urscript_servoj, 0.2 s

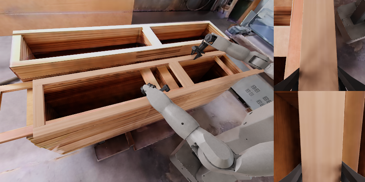R joints -64 -40 61 63 5 -36 80, 756 -278 999, 9 25 -96, 94 -34 0, 51. L joints 72 55 -80 -63 30 -17 90, 644 368 1005, -21 -58 -79, -94 35 0, 52. Torso joints -275. Base. Camera 483 905 1775, 32 -48 -82, -66 -73 17
servoj([-1.1254, -0.6987, 1.0595, 1.0922, 0.0883, -0.6301, 1.4024]) # right
rq_move(110) # right
servoj([1.2528, 0.9683, -1.3997, -1.0937, 0.5238, -0.2904, 1.5750]) # left
rq_move(109) # left
set_torso([-0.275])
set_base([0.000, 0.000, 0.0000])

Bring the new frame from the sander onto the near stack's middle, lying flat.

rq_move(170) # right
rq_move(168) # left
set_base([0.008, 0.007, 0.0000])
